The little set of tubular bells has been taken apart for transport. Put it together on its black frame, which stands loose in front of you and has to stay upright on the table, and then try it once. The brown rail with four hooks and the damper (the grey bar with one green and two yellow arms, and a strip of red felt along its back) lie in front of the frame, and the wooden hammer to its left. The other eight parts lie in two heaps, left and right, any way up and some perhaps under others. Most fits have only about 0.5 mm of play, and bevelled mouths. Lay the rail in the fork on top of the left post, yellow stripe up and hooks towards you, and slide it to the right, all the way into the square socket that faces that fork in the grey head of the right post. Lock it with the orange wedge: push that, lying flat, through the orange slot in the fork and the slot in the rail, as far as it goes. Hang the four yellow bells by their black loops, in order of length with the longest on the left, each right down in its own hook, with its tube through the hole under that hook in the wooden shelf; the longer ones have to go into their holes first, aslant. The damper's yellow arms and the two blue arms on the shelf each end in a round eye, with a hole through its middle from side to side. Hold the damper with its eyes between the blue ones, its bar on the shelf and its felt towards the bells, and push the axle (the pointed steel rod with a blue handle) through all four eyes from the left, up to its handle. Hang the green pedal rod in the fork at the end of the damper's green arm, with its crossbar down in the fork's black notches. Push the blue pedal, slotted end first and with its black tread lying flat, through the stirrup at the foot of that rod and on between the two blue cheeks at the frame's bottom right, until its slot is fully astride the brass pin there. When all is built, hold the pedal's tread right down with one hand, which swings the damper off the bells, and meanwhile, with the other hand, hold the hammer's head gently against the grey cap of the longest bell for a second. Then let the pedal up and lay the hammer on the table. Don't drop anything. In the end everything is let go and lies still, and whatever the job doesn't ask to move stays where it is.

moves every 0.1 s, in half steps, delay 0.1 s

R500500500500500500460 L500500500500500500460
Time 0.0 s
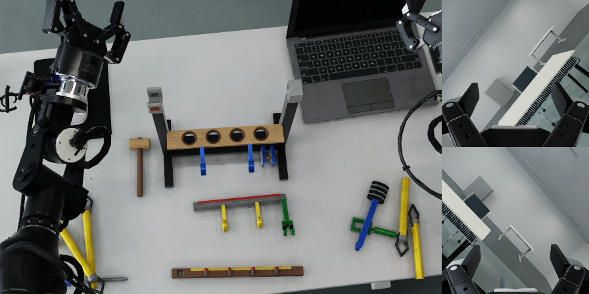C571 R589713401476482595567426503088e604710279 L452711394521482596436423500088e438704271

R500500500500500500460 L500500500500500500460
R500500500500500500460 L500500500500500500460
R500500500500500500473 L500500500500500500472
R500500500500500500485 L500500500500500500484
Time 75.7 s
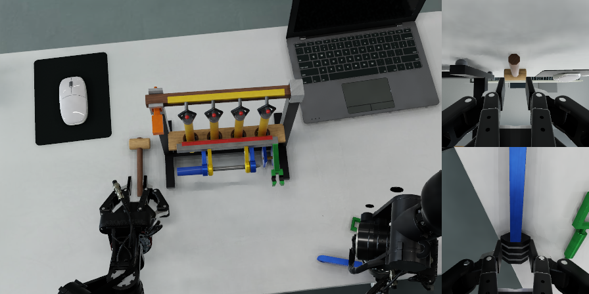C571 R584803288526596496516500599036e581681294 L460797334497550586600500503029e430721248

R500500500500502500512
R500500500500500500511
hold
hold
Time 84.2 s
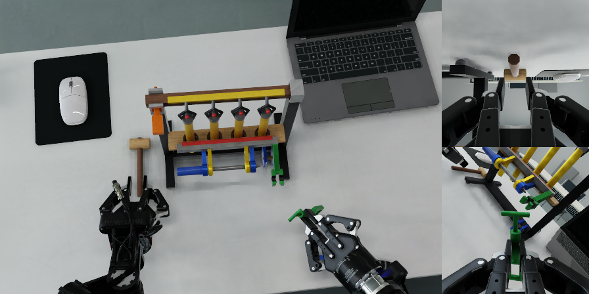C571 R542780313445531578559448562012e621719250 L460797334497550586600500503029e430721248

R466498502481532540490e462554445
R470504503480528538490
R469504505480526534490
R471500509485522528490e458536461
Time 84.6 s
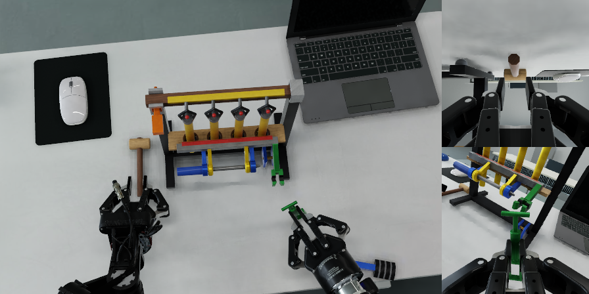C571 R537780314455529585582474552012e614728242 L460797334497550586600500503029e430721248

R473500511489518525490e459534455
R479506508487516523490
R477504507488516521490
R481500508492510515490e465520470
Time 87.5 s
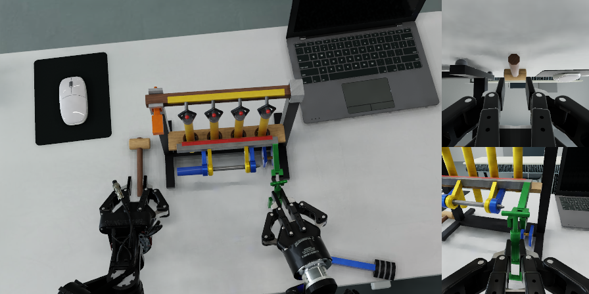C571 R529781323467530590594504533012e595739228 L460797334497550586600500503029e430721248

R500504514
R501508506
R500512502
R500512502
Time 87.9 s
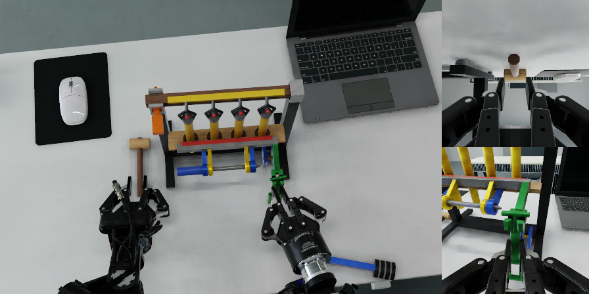C571 R529782325468530590594503533012e594739230 L460797334497550586600500503029e430721248

R500506502
hold
hold
hold
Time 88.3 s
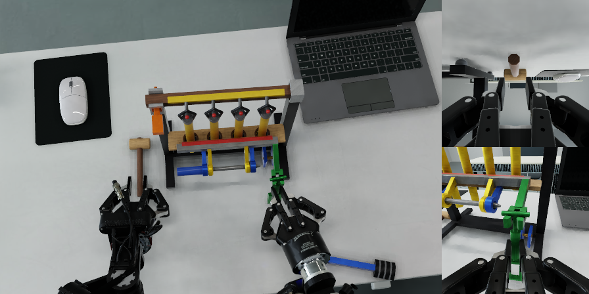C571 R529783326468530590594504533012e593740230 L460797334497550586600500503029e430721248

R500502500500500500515
R500502500500500500515
R500502500500500500512
hold
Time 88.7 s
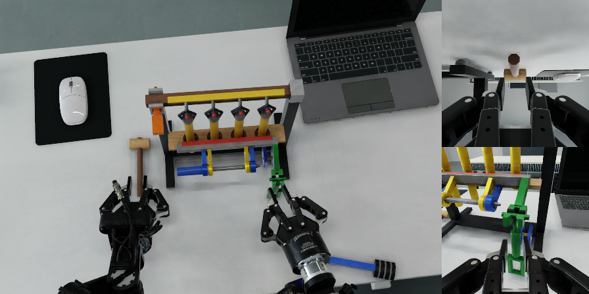C571 R529783326468530590594503533025e593740230 L460797334497550586600500503029e430721248

hold
hold
hold
R506494485
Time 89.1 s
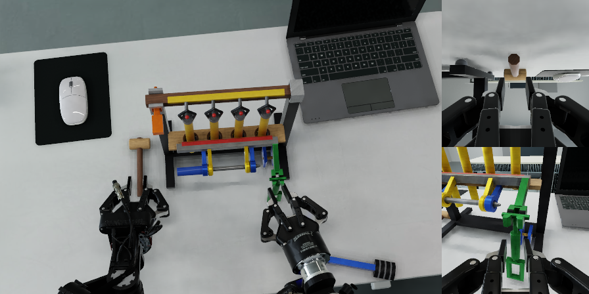C571 R529783326468530590594504533026e593739230 L460797334497550586600500503029e430721248

R512488469
R519490458503494490500
R521492456508488483500
R533494456520470466500
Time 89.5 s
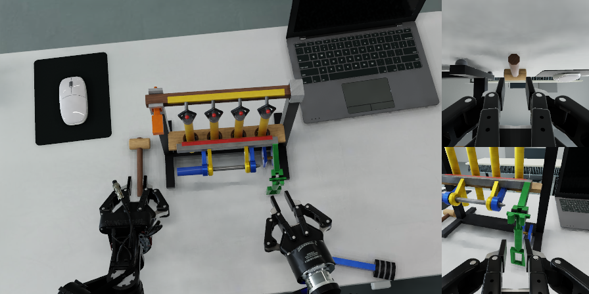C571 R531780320466528590593499536026e598738227 L460797334497550586600500503029e430721248

R541496454530456451500
R553502460536446436500e592446505
R551502464538438430500e589436516
R556504470536436430500
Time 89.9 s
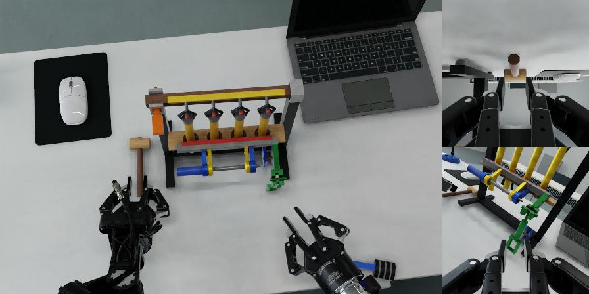C571 R537779311446525580568458559026e613729228 L460797334497550586600500503029e430721248

R551504476538432430500
R549502479538430432500
R548502481538432432500
R550500486538430432500
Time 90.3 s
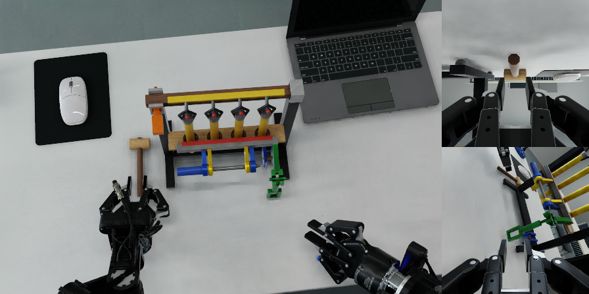C571 R545780305426538556505421561026e627715237 L460797334497550586600500503029e430721248

R548500485536428434500
R550498488536428436500
R550498488533428437500
R550500490531426441500
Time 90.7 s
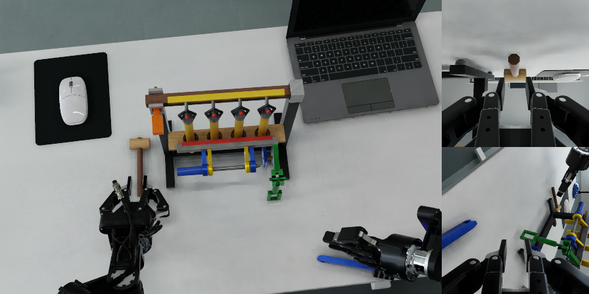C571 R555782300428564528442423525026e633700247 L460797334497550586600500503029e430721248

R548498489531424443500
R548500489528422445500
R548500487526420447500
R548504487524420452500
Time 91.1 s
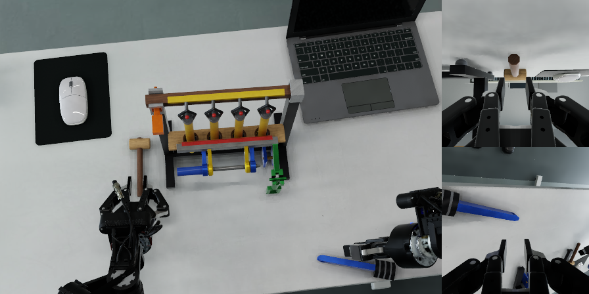C571 R565783296451587507416455469026e633693254 L460797334497550586600500503029e430721248

R546504487521420456500
R542510485515422459500
R538512484512424463500
R534518486509436471500e479476544
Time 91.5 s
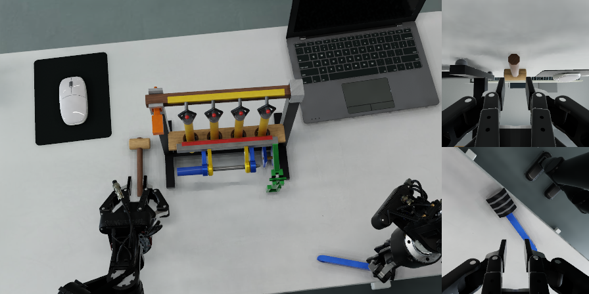C571 R577786292481598500440488421026e631690261 L460797334497550586600500503029e430721248

R530522485505444478500e477476542
R523520495504456484500
R515522496503466488500
R509520495501478492500
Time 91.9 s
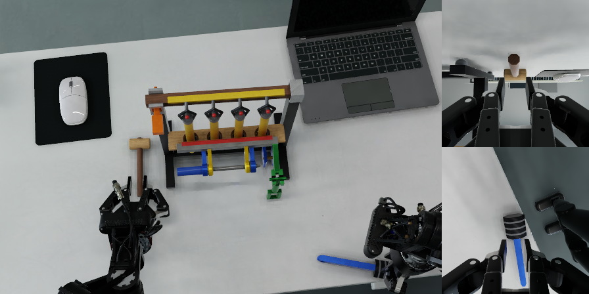C571 R583791290497600499472498404026e627686268 L460797334497550586600500503029e430721248

R502516496500488496500e481488526
R500512500500492498500e481484526
R501506506502492496500
R498502504
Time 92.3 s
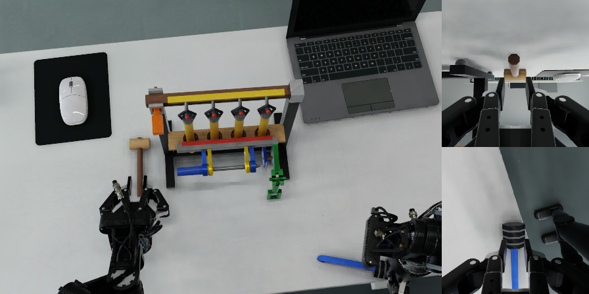C571 R584794289500600500481500402026e624685272 L460797334497550586600500503029e430721248

hold
hold
hold
hold
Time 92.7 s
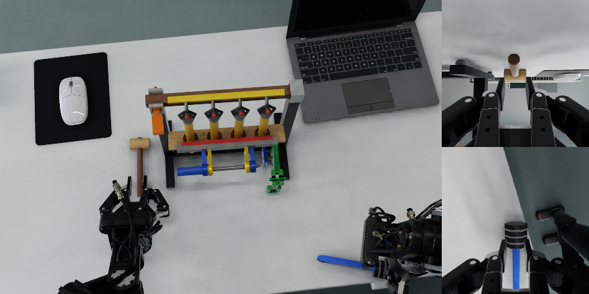C571 R584794290501600500482500402026e623685272 L460797334497550586600500503029e430721248

hold
hold
hold
hold
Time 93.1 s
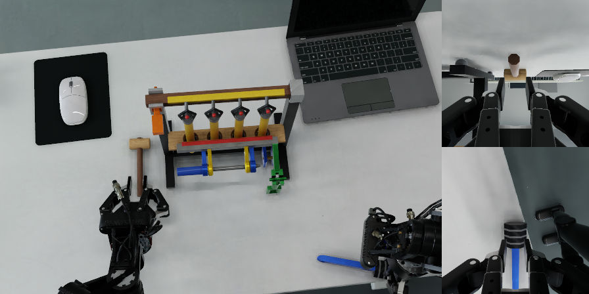C571 R584794289501600500482500402026e623685272 L460797334497550586600500503029e430721248

hold
hold
hold
hold
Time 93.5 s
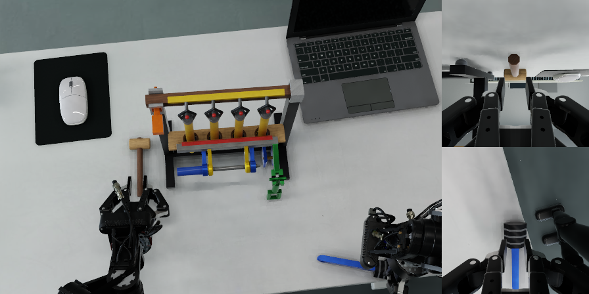C571 R584794289501600500482500402026e623685272 L460797334497550586600500503029e430721248

hold
hold
hold
hold
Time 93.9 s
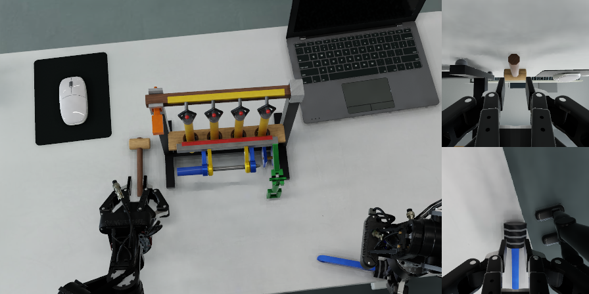C571 R584794289501600500482500402026e623685272 L460797334497550586600500503029e430721248

hold
hold
hold
hold
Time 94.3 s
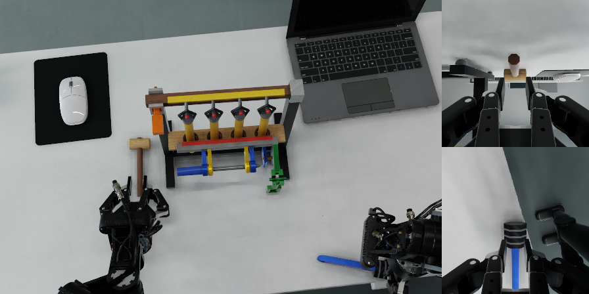C571 R584794289501600500482500402026e623686272 L460797334497550586600500503029e430721248

hold
R500520500500500500528
R498542500500500500528
R498546498498500500517
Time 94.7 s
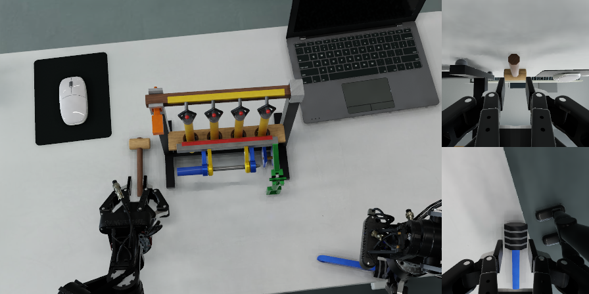C571 R584796290501600500482501402043e623687273 L460797334497550586600500503029e430721248

R498540498e478514520
R500528500e482504518
R499516506
R497506506
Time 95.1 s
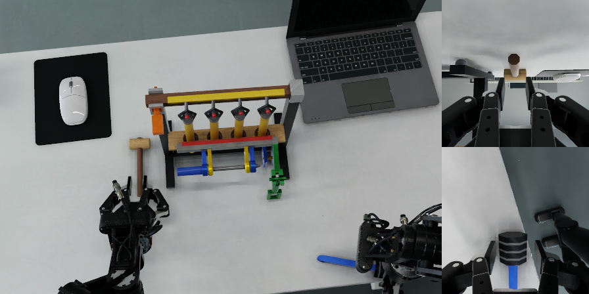C571 R584804289501600499482499402053e619690276 L460797334497550586600500503029e430721248

hold
hold
hold
hold
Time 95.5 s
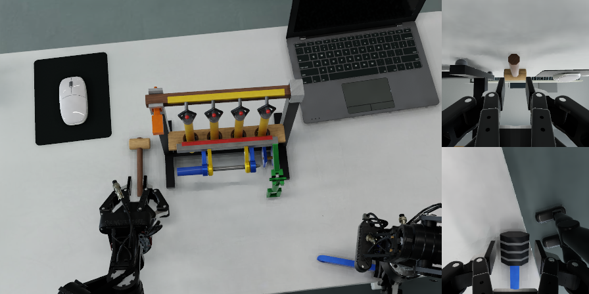C571 R584804289501600499482500402053e619691276 L460797334497550586600500503029e430721248

hold
hold
hold
hold
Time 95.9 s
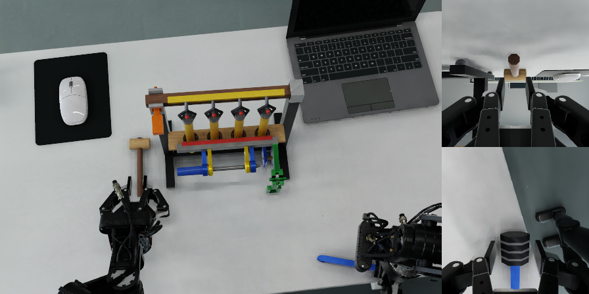C571 R584804289501600500482500402053e619691276 L460797334497550586600500503029e430721248

hold
hold
hold
hold
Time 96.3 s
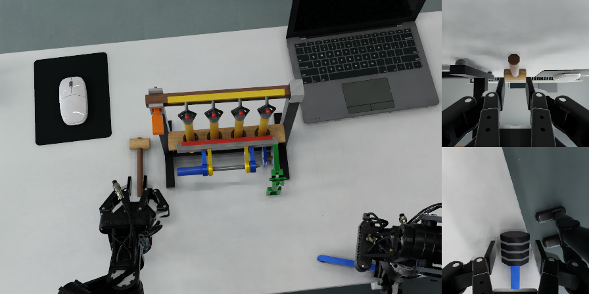C571 R584804289501600500482500402053e619691276 L460797334497550586600500503029e430721248

hold
hold
R500500500500500500460
R500500500500500500460
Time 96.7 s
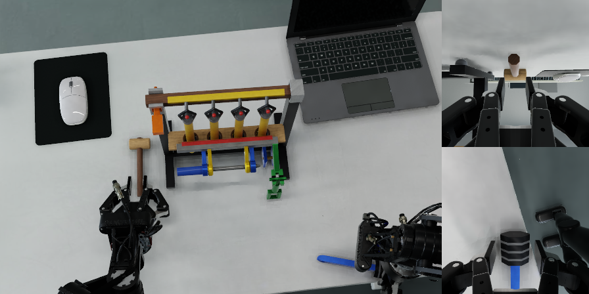C571 R584804289501600500482500402047e619691276 L460797334497550586600500503029e430721248

R500500500500500500460
R500500500500500500464
R500500500500500500464
R500500500500500500464
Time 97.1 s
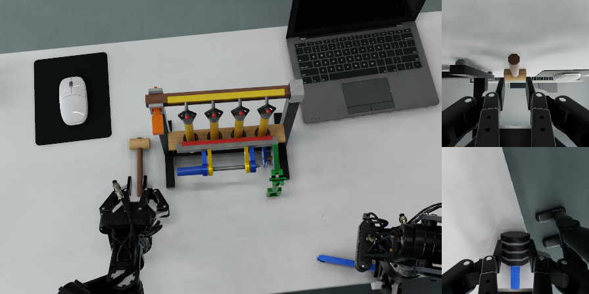C571 R584804289501600500482500402036e619690276 L460797334497550586600500503029e430721248

R500486500
R500470500
R490456501502508500490
R480450502502516500490
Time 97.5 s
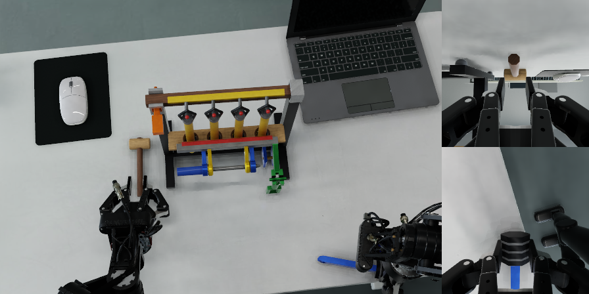C571 R584801288501600499481499402036e620689276 L460797334497550586600500503029e430721248

R448460496502532502490
R424470491502546500490e483524510
R404488481500558502490e465548520
R395496484500570500490
